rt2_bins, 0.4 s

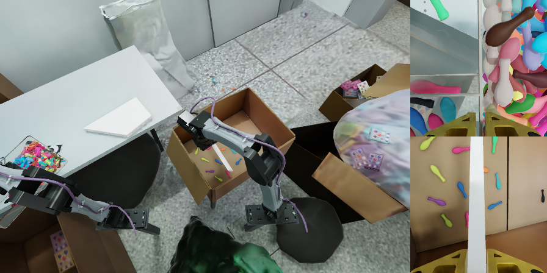R 296 -67 115, 25 -21 -94, 44 -85 30, 9. L 122 652 195, 13 23 -96, 85 -53 -1, 2. Camera -127 -48 988, 46 0 -89, -3 -100 -2

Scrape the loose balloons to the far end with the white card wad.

0 122 139 95 148 152 130 255 128 128 128 128 128 128 255
